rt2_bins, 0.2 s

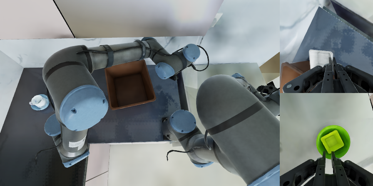R 76 -729 106, 11 -19 -98, -38 -91 14, 15. L 317 -269 127, 23 18 -96, -79 -54 -29, 3. Camera -143 -106 890, 40 1 -91, -2 -100 -2

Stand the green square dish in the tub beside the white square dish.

0 124 122 128 145 116 89 211 129 170 142 127 126 99 255
